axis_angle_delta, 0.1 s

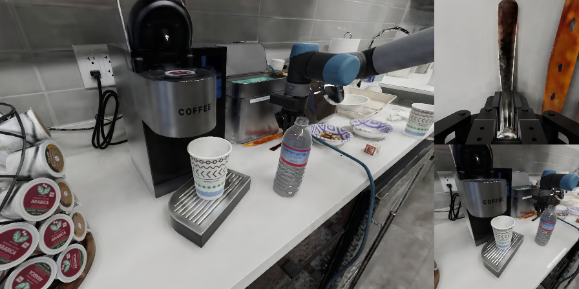R 746 37 23, 0 0 -100, 99 10 0, 10. Camera 333 630 357, 72 -50 -48, -56 -83 1

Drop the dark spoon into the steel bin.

position: -0.2 0.5 0.0; rotation: 0.42 0.87 0.28 0.4; gripper: 0.0
